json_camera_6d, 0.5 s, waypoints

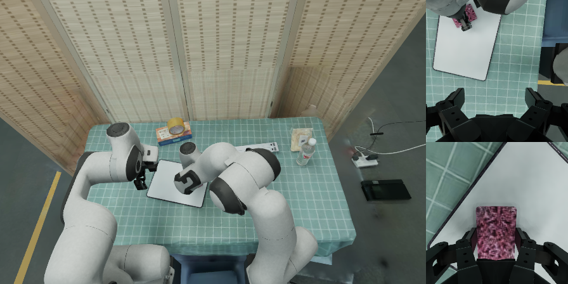R -95 201 1327, 3 54 84, -89 40 -22, 51. L -274 145 1030, 4 56 83, 3 83 -56, 85. Camera 1251, -3 -53 -85
{"right": {"position": [-0.095, 0.201, 1.327], "rotation": [0.449, 0.745, -0.493, -0.893, 0.396, -0.216], "gripper": 0.051}, "left": {"position": [-0.274, 0.145, 1.030], "rotation": [0.999, -0.048, -0.012, 0.034, 0.826, -0.562], "gripper": 0.085}}

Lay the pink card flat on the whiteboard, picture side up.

{"right": {"position": [-0.095, 0.201, 1.329], "rotation": [0.450, 0.746, -0.490, -0.892, 0.396, -0.216], "gripper": 0.074}, "left": {"position": [-0.274, 0.145, 1.030], "rotation": [0.999, -0.049, -0.012, 0.034, 0.826, -0.563], "gripper": 0.085}}
